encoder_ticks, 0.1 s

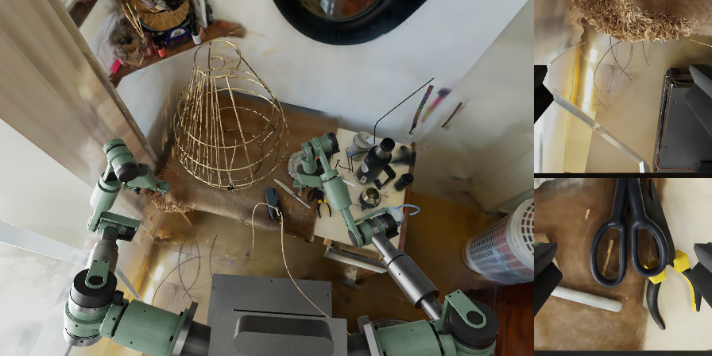R joints 155 -104 -89 -46 -8 114 33, 502 -139 39, -5 -20 -98, -17 -96 21, 75. L joints 44 71 -82 -110 -54 143 -55, 405 450 185, -2 0 -100, 2 -100 0, 75. Camera 25 39 1338, 37 1 -93, 7 -100 2
3807,862,1040,1524,1960,3345,2428,75,2546,2859,1115,798,1430,3670,1424,75

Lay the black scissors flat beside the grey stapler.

3800,869,1021,1532,1980,3333,2440,74,2546,2859,1115,798,1430,3670,1424,75
